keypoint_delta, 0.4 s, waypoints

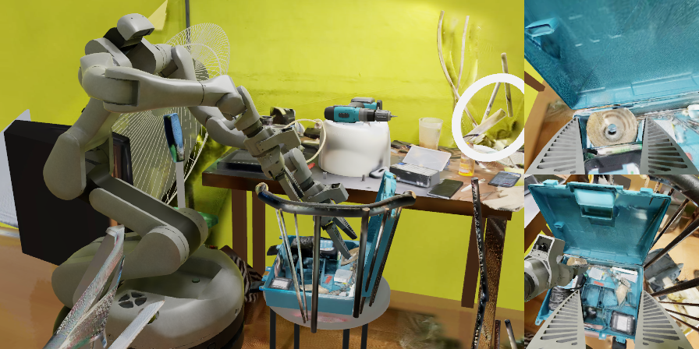R 108 646 1549, 53 85 -2, -4 0 -100, 95. L 282 860 1694, 58 81 -10, -31 11 -95, 102. Camera 932, 0 34 94, 100 0 0

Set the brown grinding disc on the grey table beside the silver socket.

R500500500500500504500500495 L503529502503497502488508498
